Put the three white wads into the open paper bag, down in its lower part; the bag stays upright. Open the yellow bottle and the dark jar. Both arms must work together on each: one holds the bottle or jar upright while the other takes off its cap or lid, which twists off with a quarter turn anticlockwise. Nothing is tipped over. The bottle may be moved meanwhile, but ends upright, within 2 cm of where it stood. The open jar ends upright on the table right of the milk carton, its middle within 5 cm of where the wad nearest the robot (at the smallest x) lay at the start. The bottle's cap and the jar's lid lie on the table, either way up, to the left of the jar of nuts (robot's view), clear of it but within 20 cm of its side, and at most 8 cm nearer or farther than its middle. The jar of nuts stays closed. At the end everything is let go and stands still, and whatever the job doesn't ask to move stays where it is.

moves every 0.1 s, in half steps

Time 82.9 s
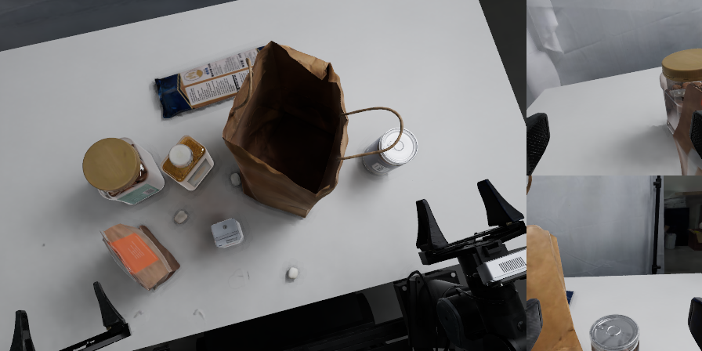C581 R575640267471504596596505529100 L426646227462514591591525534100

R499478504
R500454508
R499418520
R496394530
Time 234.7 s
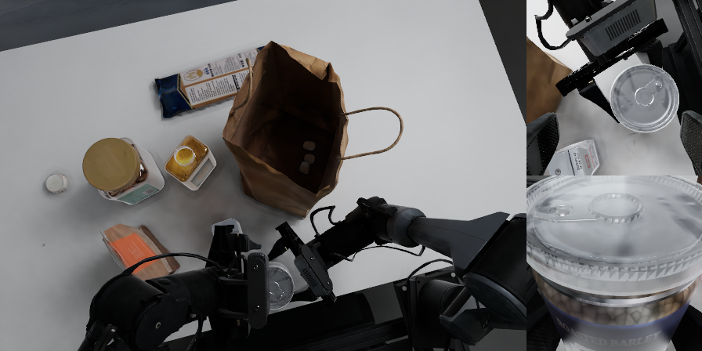C581 R507680228426545450445503584070 L500647234551586506501506400086

R497496497500488508490 L512526472489516501500
R497496497500488508490 L512524472489514501500
R496492499500492508490 L508522477492510500500
R494488500500496508490 L508522477492510500500
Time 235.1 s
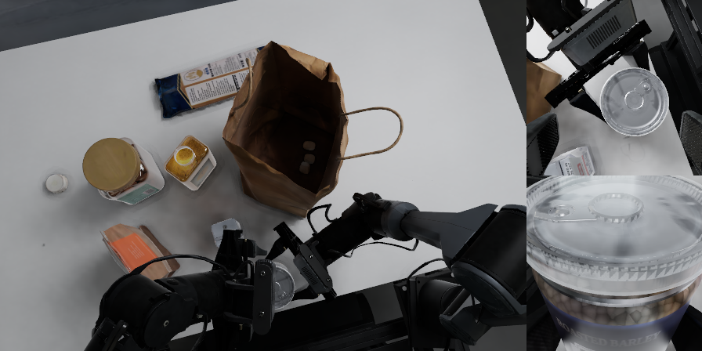C581 R507682228428545447442503581070 L501648232552586502496505400086

R494486500500498508490 L508522477491512502500
R494484500500498508490 L507518483492510500500
R494484500498498508490 L506516487492506500500
R494484500498498508490 L503514488492504500500
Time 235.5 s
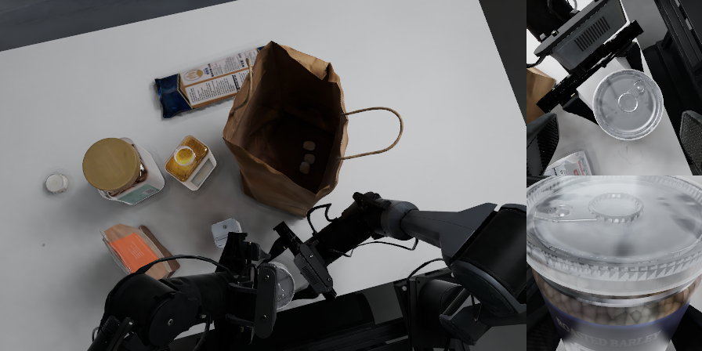C581 R507681228428545447441502581070 L502649231552586500492505400086

R494486498498498506490 L501514488491502502500
R496492499 L501514488491502502500
L501512488491502502500
L501510490494502500500
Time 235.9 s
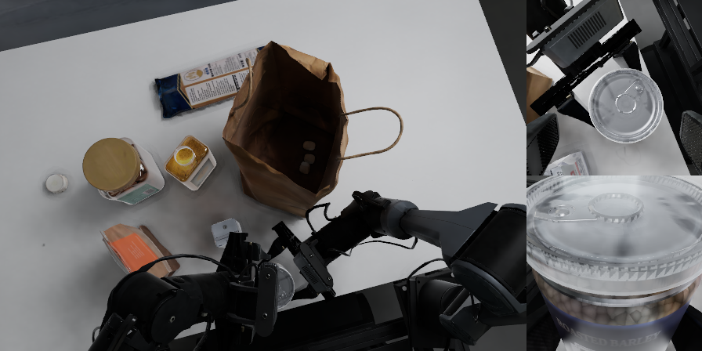C581 R506680228428542446441501580070 L502651231552586498492503400086

L500506492
L499504496
hold
hold
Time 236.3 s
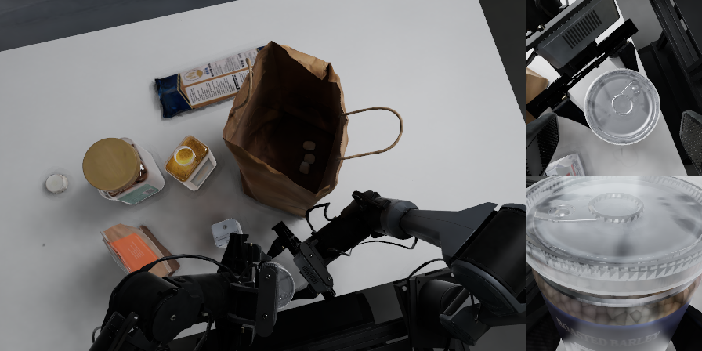C581 R506680228428542446440501580070 L503651230552586497491502400086

hold
L505518497
L512532495
L511530497
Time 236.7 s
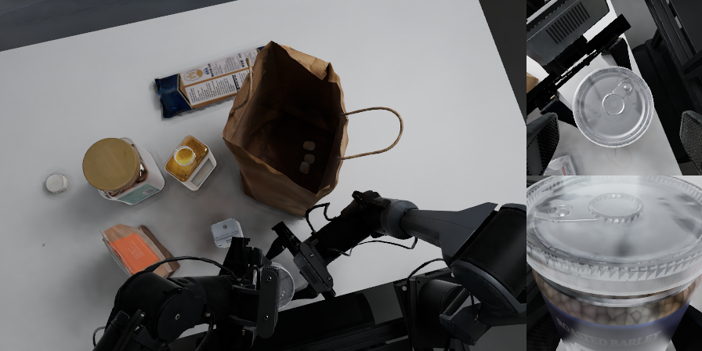C581 R506680228428542446440501580070 L503654228551586494490499401086

L515526504
L517522507
L517522507
L514520508
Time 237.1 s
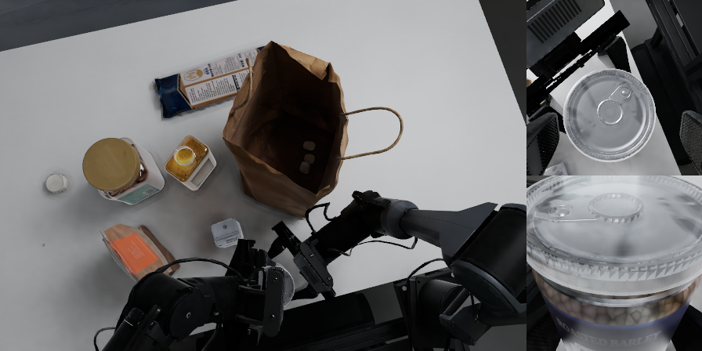C581 R506680228428542446440501580070 L505659227551586494490499401086

L514516508
L514514508
L510510509
L510510509
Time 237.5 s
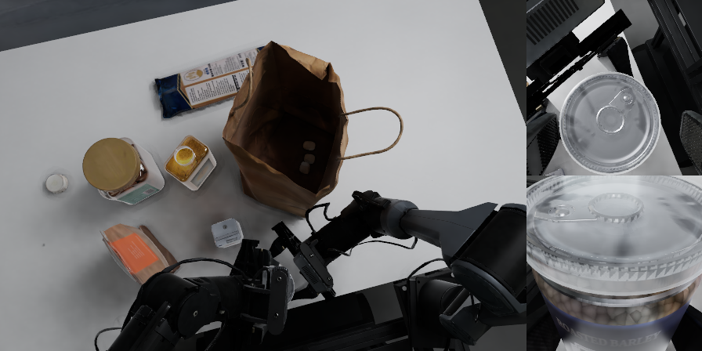C581 R506680228428542446440501580070 L506661227551586494490499401086

L512510508
L511508507
L508504508
L504502509
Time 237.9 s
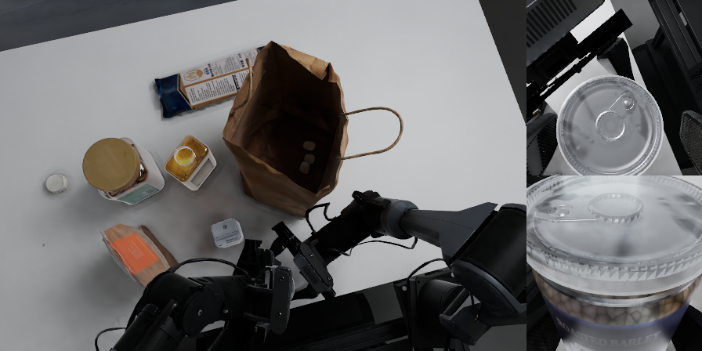C581 R506680228428542446440501580070 L507662227551586494490499401086

L504500509
L504500507
L504500509
L502500507502498499473
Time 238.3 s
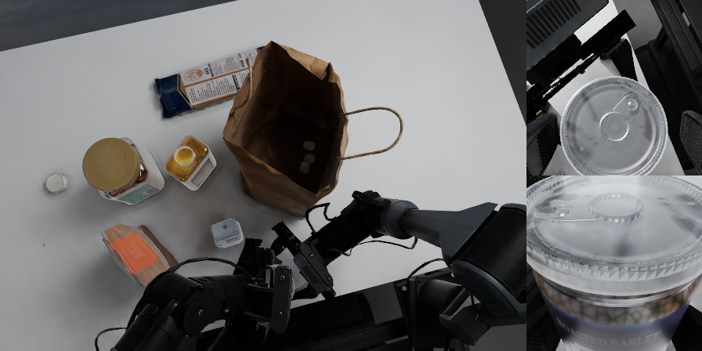C581 R506680228428542446440501580070 L507662228551586495490500400086

L501500504502498501473
L500500500500500500485
L501500498500500500490
L501500498500500500490
L501500498500500500490
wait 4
L500498500500494500490
